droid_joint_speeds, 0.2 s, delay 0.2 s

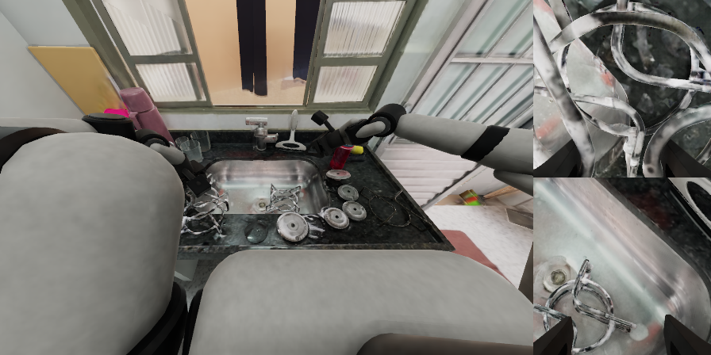R joints -53 62 -50 -114 63 39 -14, 547 -119 147, 46 54 -71, 76 -66 -1, 53. L joints -42 103 -44 -134 -6 -18 -70, 351 279 115, -8 -6 -100, -76 65 2, 44. Torso joints 699. Base. Camera 64 58 488, 69 -1 -72, 0 -100 1

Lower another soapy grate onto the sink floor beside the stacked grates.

[0.00, 0.00, 0.00, 0.00, 0.00, 0.00, 0.00, 0.41, 0.02, -0.72, 0.30, 0.34, 0.00, -0.02, -0.49, 1.00, 0.000, 0.000, 0.000, 0.00]
